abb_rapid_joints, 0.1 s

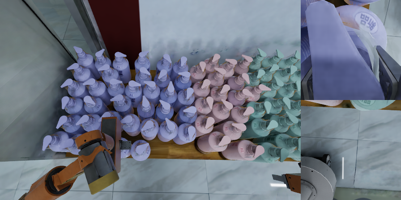R joints 74 24 -43 -115 92 67 63, 358 -448 230, 2 4 -100, -1 -100 -4, 84. L joints -11 90 -52 -83 -36 124 24, 475 132 192, 0 0 -100, -100 -2 0, 32. Camera 445 24 750, 36 -3 -93, -4 -100 2
T_ROB_R: MoveAbsJ [74.5,24.5,-43.4,-114.9,92.1,66.7,63.1], vmax, fine, tool0;
T_ROB_R: g_MoveTo 83.9;
T_ROB_L: MoveAbsJ [-10.9,89.8,-52.3,-82.8,-36.3,124.2,24.1], vmax, fine, tool0;
T_ROB_L: g_MoveTo 32.0;

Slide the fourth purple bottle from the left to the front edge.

T_ROB_L: MoveAbsJ [-10.1,89.8,-52.4,-82.7,-35.5,123.7,23.1], vmax, fine, tool0;
T_ROB_L: g_MoveTo 51.8;
